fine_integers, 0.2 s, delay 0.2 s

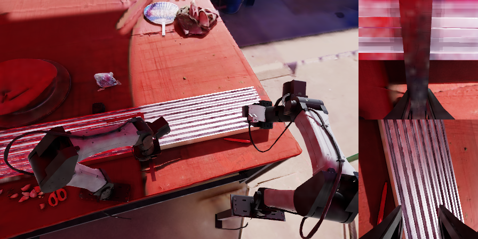R 306 -230 207, 33 56 -76, 88 10 46, 41. L 151 150 59, -2 -1 -100, 34 -94 1, 16. Camera -104 15 839, 50 3 -87, 10 -100 2
30648,-23011,20656,-17563,-22676,-10483,4129,15143,15005,5886,30856,5390,-276,1646

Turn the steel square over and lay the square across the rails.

30325,-24915,17843,-19615,-22219,-6932,3774,15317,15534,4891,30987,5631,-207,0
